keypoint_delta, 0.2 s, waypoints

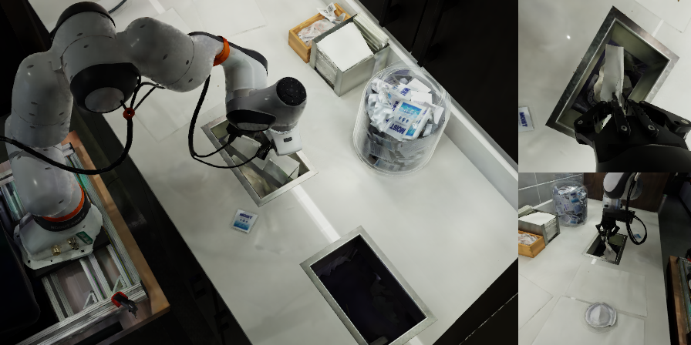R 17 1474 876, -16 97 16, 44 -8 90, 14. Camera 1484, 0 88 48, 100 0 0

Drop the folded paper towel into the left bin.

R488534507521502496509506470
